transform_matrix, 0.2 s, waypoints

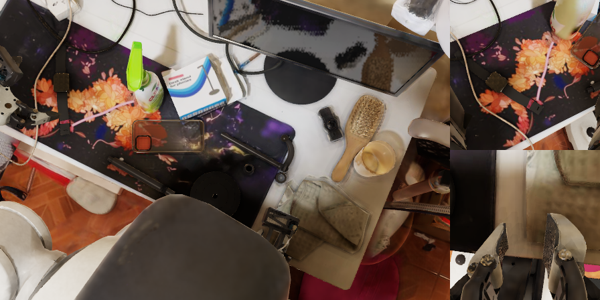R 225 -96 34, 55 18 -82, 15 -98 -11, 35. L 249 445 211, 75 -32 -58, -37 -93 3, 120. Camera 168 -16 1279, 14 8 -99, 49 -87 0
right matrix: 0.824 0.150 0.546 0.225 0.061 -0.982 0.177 -0.096 0.563 -0.112 -0.819 0.034; gripper: 0.035
left matrix: 0.550 -0.372 0.748 0.249 -0.193 -0.928 -0.320 0.445 0.812 0.031 -0.582 0.211; gripper: 0.120

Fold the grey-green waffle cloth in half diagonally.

right matrix: 0.828 0.158 0.538 0.222 0.075 -0.982 0.173 -0.097 0.555 -0.103 -0.825 0.026; gripper: 0.029
